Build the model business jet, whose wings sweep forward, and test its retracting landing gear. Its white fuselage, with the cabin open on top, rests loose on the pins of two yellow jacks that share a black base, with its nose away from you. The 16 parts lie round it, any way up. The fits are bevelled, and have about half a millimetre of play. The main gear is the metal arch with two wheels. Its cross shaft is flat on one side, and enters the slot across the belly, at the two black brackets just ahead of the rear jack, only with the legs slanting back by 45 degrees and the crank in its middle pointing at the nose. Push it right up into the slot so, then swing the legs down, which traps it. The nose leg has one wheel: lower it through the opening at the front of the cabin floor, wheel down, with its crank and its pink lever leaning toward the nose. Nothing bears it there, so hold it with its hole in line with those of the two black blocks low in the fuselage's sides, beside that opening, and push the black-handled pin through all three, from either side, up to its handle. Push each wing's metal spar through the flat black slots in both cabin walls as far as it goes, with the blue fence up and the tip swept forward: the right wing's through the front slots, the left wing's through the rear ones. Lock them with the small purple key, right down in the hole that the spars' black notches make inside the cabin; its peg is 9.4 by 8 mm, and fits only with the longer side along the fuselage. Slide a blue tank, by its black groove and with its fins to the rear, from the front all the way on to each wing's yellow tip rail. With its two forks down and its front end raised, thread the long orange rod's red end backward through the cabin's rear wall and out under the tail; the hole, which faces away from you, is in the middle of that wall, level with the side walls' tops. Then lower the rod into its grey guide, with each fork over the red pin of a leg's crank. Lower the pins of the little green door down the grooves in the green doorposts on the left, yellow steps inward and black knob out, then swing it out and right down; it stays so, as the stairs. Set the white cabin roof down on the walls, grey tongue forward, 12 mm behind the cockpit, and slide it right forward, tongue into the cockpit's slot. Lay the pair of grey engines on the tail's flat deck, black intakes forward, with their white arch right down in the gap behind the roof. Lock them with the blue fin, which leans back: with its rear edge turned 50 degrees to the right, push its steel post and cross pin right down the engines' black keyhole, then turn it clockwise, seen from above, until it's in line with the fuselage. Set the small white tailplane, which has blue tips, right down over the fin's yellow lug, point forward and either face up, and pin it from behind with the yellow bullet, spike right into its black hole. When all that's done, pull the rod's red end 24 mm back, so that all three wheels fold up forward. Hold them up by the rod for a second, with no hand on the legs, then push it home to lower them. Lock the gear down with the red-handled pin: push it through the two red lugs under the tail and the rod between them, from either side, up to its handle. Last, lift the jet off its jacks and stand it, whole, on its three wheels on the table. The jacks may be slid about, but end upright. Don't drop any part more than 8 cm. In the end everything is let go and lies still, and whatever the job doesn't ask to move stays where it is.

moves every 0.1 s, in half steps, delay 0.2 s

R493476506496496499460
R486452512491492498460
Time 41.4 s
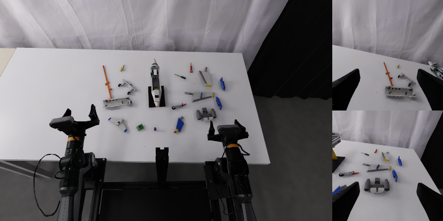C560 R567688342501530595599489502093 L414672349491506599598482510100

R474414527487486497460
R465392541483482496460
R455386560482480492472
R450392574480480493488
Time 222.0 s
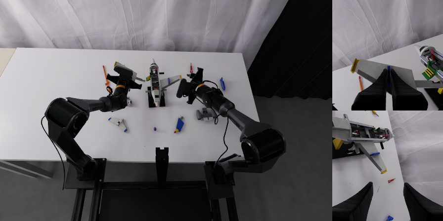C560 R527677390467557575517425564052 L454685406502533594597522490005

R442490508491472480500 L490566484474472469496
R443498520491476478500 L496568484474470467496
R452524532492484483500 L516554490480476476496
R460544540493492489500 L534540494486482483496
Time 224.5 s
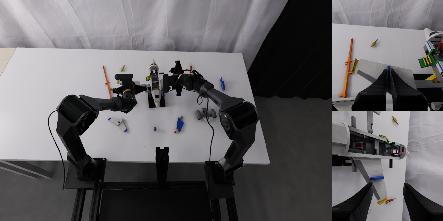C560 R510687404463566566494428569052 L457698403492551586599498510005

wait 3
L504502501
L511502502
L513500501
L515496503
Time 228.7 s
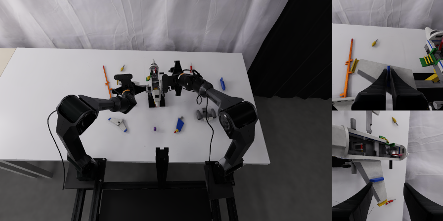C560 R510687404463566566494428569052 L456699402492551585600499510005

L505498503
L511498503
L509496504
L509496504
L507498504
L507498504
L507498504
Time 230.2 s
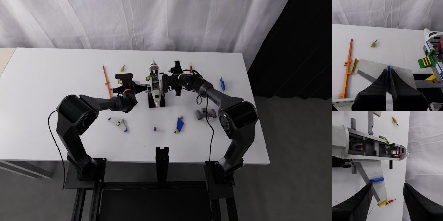C560 R510687404463566566494428569052 L457698403492551585599498510005

hold
L502500500
L506498501
L511498502
L511498502
L506498501
hold
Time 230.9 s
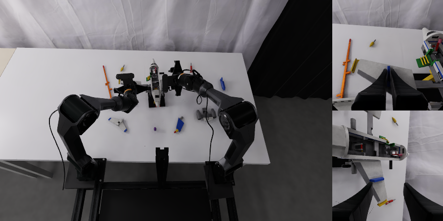C560 R510687404463566566494428569052 L459698403493552585600498510005

hold
hold
hold
L504500501
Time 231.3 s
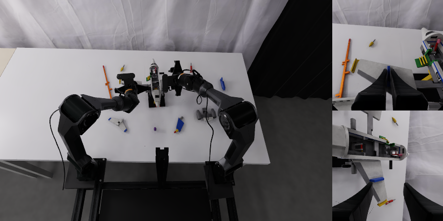C560 R510687404463566566494428569052 L459698403492551585599498510005

L511500502
L517498502
L517498502
L517500502
L517500502
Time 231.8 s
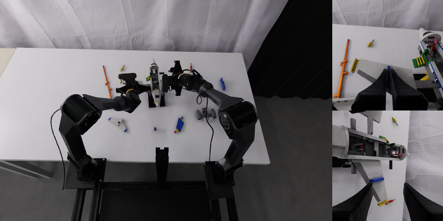C560 R510687404463566566494428569052 L462698403492551585600499510005

L517500502
L516498500
L508500500
L509500502
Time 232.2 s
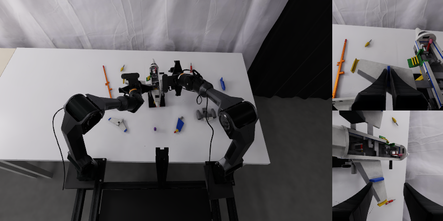C560 R510687404463566566494428569052 L465698404492551586599499510005

L513500501
L511498502
L511500502502500500496
L513500501
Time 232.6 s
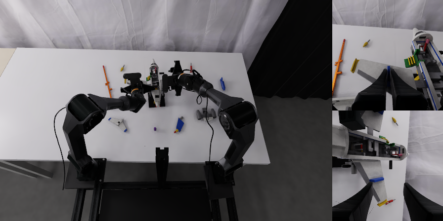C560 R510687404463566566494428569052 L467698404492551586599499510005

L511500502
L506500501
hold
hold
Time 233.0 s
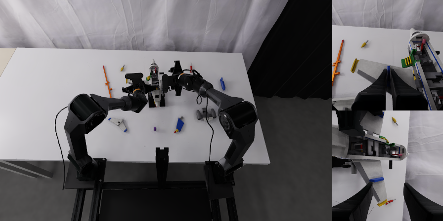C560 R510687404463566566494428569052 L469698404492550586600499509005

hold
L504500501
L511500502
L515500501
L515500501
L509500502
L504498501
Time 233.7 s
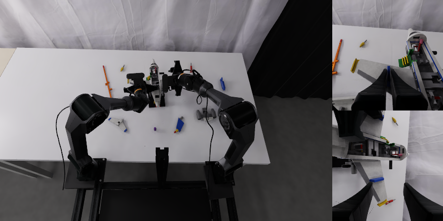C560 R510687404463566566494428569052 L471698404492550586599498510005

hold
hold
hold
L502500500500500502514
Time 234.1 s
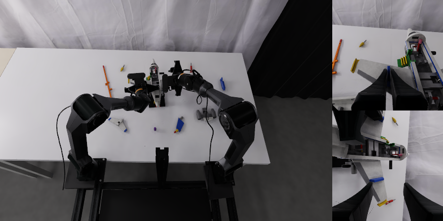C560 R510687404463566566494428569052 L471698404492551586599498510005

L502500500500500502514
L502500500500500500510
hold
L498502500
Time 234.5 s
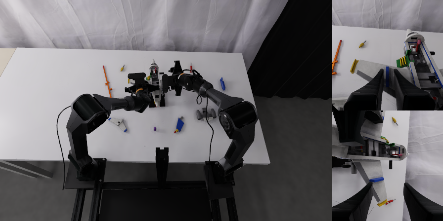C560 R510687404463566566494428569052 L472698404492550586599499510017

hold
L497492488
L498482476
L500472465
L498464459
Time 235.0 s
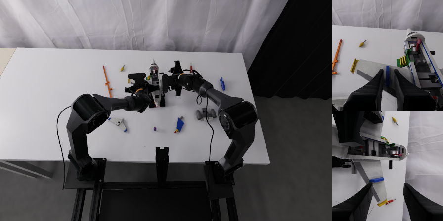C560 R510687404463566566494428569052 L472697403492551586599499510017

L497472470
L496484482
L494492491
L495494495
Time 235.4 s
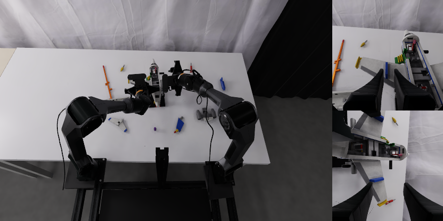C560 R510687404463566566494428569052 L472694399492550586599498510017

L495494495
L495496497
L497498497
hold
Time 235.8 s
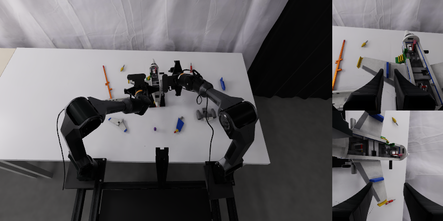C560 R510687404463566566494428569052 L472693398492550586599499510017

hold
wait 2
L491502480500504500506
L480504458499510502506
L474508436497518503509
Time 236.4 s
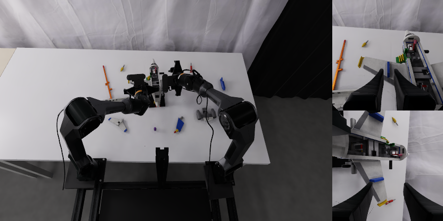C560 R510687404463566566494428569052 L470693396492551586600500509020

L476512428496524501506
L485514430496526499500
L498518433494534499500
L511522434492540502500
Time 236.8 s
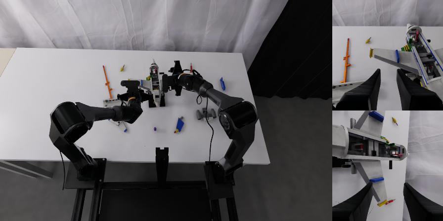C560 R510687404463566566494428569052 L465694386499551586600502500027

L523526441493546504500
L530528445491550504500
L536530452491550504500
L535530457489550505500
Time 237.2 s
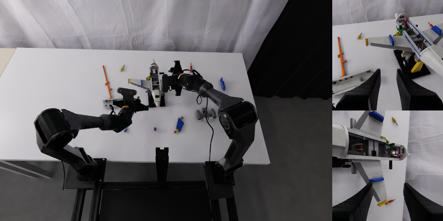C560 R510687404463566566494428569052 L467697375520555581596505473027

L532530461489548505500
L532530461489548505500
L531530460489546505500
L529532460489546507500
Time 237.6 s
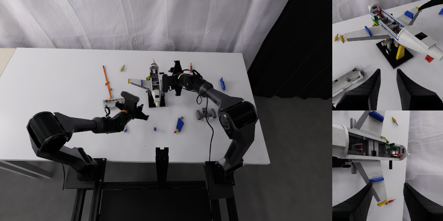C560 R510687404463566566494428569052 L472701369540559570585505448027

L528532460489546507500
L525532459489546507500
L525536459488546509500
L523542458486546512500
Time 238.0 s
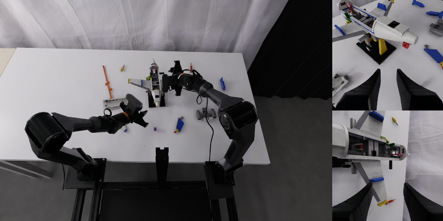C560 R510687404463566566494428569052 L478704363556562556568505427027

L521542460488544509500
L527534465489544507500
L520520481492528502500
L519516485494526501500
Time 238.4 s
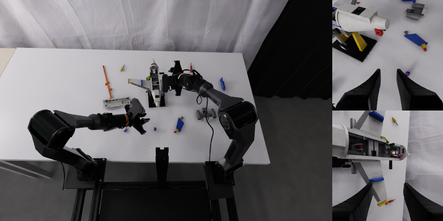C560 R510687404463566566494428569052 L481710356564568536546504411027

L518516488495524503500
L518518488493524504500
L513514493495516503500
L509512496494514501500
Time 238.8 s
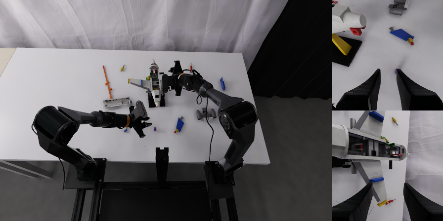C560 R510687404463566566494428569052 L484712352567570525532503405027

L510512498496512501500
L510512498496514501500
L509512496496514501500
L510512498494514501500
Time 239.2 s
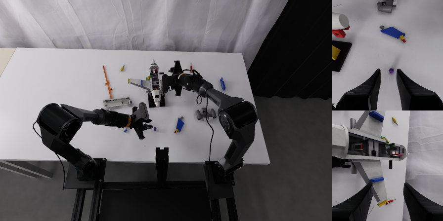C560 R510687404463566566494428569052 L486713350569571518523501403027

L508512498494510501500
L505508503
L502506508
L500504510
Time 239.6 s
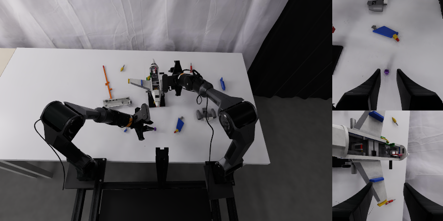C560 R510687405463566566494428569052 L487714349569571512517500401027

L500504510
L500504510
L500504508
L499502506
